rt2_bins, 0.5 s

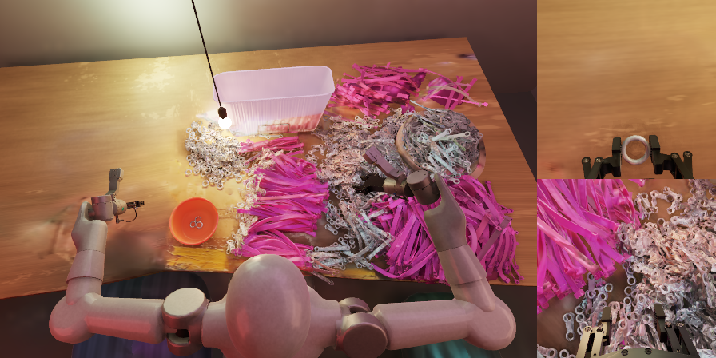R 460 -312 232, 39 41 -82, 73 -68 0, 42. L 410 590 40, 36 7 -93, 19 -98 0, 28. Camera 55 3 1198, 39 2 -92, 3 -100 -1

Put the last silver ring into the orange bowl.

0 128 128 128 128 128 128 101 105 62 180 127 130 105 255
